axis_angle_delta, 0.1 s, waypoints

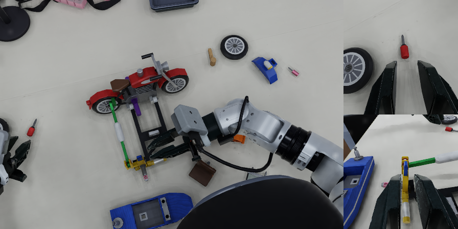R 233 42 63, -6 97 -25, 99 3 -13, 14. L 332 293 35, 68 -38 -62, -53 -84 -7, 23. Camera 76 54 684, 33 -10 -94, -28 -96 0

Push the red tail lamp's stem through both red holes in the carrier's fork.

right position: 0.1 0.1 -0.1; rotation: -0.88 0.29 -0.37 0.6; gripper: 1.5
left position: 0.7 0.4 -0.6; rotation: -0.58 0.43 0.69 6.1; gripper: 2.4
